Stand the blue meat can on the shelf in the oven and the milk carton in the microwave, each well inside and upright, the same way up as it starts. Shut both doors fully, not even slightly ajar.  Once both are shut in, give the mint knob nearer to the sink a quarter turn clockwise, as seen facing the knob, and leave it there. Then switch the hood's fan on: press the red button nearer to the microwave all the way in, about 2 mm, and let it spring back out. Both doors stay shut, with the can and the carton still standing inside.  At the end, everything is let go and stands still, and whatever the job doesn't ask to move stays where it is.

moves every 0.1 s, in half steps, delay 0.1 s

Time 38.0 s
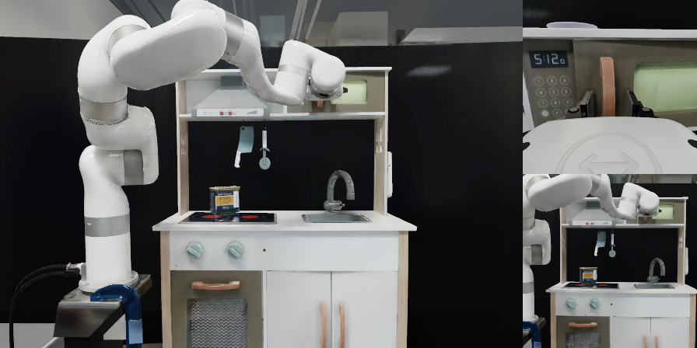C503 R547452513512499599401500512041e442447406

R496500517498500500500
R500500510
R499500506
R498494491
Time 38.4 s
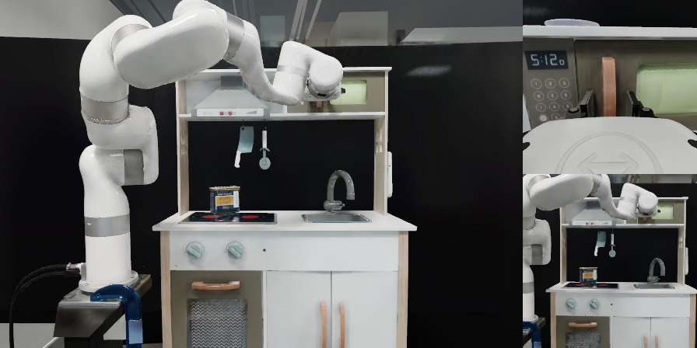C503 R546452516512500599401500512041e443447407

R497488481
R498484477
R498484477
R498484477
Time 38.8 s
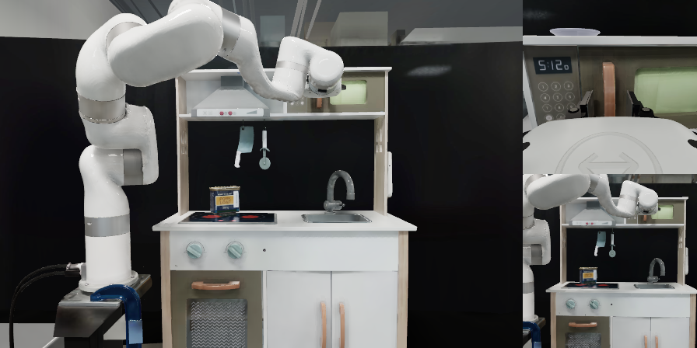C503 R546450512512500599401500512041e441446407

R498484477
R499490489
R500496498
hold
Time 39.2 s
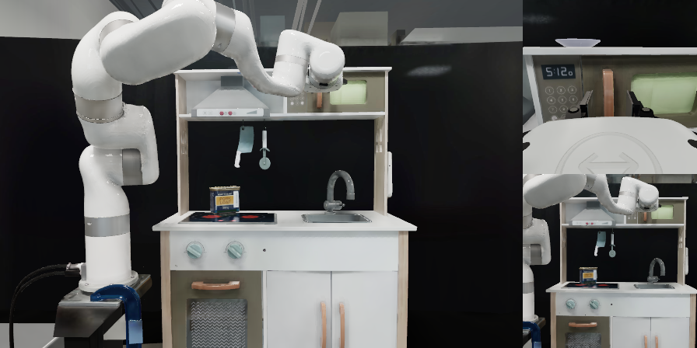C503 R546448508513500599401500513041e439446406

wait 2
R501514494500500502500e499500498
R505556479497500512500e501504494
R511614457494500525500e505512487
R508660436495500538500e509518480
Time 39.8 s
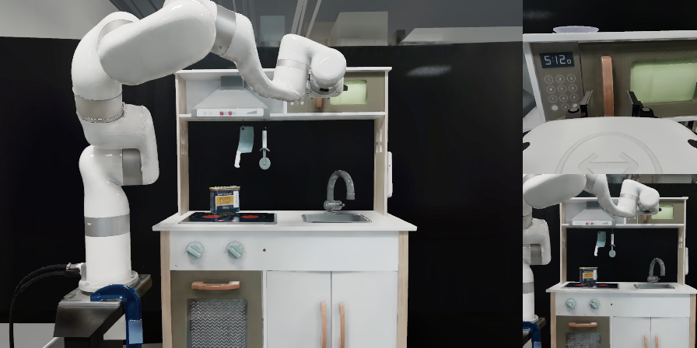C503 R546455506512502599401494512041e439446405

R493690422497498547500e510522476
R469708416498496551500e511526474
R447710415501498556500e509528473
R428698418502498558500e505528472
